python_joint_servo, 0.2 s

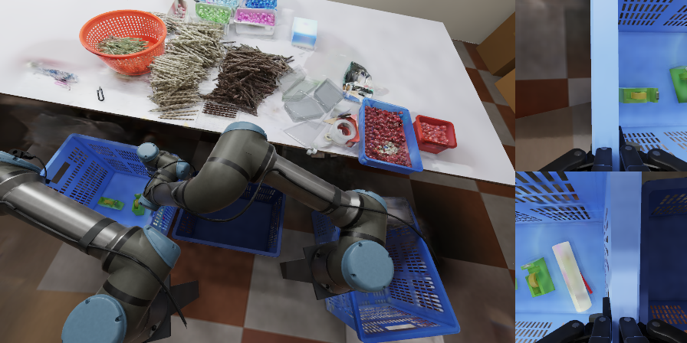R joints -31 -164 -62 -40 92 80, 520 315 -250, 2 6 -100, -36 -93 -7, 5. L joints -36 -169 -48 -55 83 76, 616 879 -251, 10 -12 -99, -36 -93 7, 6. Camera 50 13 739, 42 -16 -89, -19 -98 9
right.servo_j([-0.548, -2.855, -1.088, -0.695, 1.605, 1.397])
right.gripper.move(0.005)
left.servo_j([-0.624, -2.948, -0.829, -0.960, 1.444, 1.320])
left.gripper.move(0.006)

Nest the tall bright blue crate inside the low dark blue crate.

right.servo_j([-0.548, -2.824, -1.104, -0.712, 1.605, 1.397])
right.gripper.move(0.000)
left.servo_j([-0.624, -2.920, -0.845, -0.974, 1.443, 1.321])
left.gripper.move(0.000)
